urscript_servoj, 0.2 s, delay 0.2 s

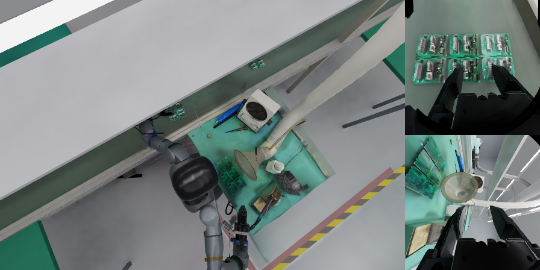R joints 83 -80 -36 -17 -59 -34 -69, 123 -208 192, 62 77 -12, 2 14 99, 47. L joints 33 59 28 52 -37 -17 -66, 81 437 10, 67 -13 -73, -19 -98 0, 52. Camera 43 7 1073, 11 18 -98, 85 -52 0
servoj([1.4571, -1.3993, -0.6311, -0.3029, -1.0250, -0.5881, -1.2126]) # right
rq_move(109) # right
servoj([0.5696, 1.0295, 0.4862, 0.9077, -0.6454, -0.2895, -1.1595]) # left
rq_move(94) # left

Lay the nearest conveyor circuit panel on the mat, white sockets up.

rq_move(107) # right
servoj([0.9787, 1.0648, 0.6877, 0.4379, -0.8099, -0.0575, -1.0315]) # left
rq_move(222) # left
